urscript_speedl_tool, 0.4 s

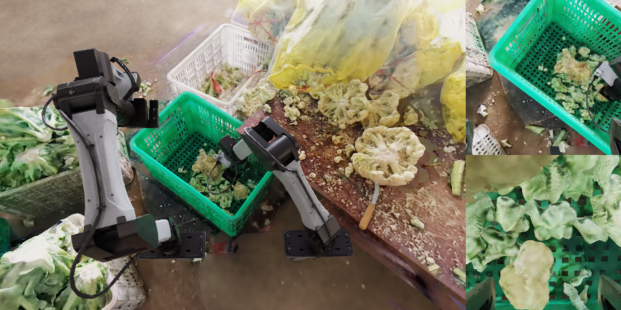R -7 1013 442, -9 99 6, 60 1 80, 74. L -261 533 398, -2 88 48, 100 1 2, 98. Camera 835, -2 88 47, 100 2 0

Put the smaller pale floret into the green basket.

speedl(in_tool([0.005, -0.001, -0.058, 0.00, 0.01, 0.00]), a=5) # right
rq_move(60) # right
speedl(in_tool([0.000, 0.000, 0.000, 0.00, 0.00, 0.00]), a=5) # left
rq_move(0) # left
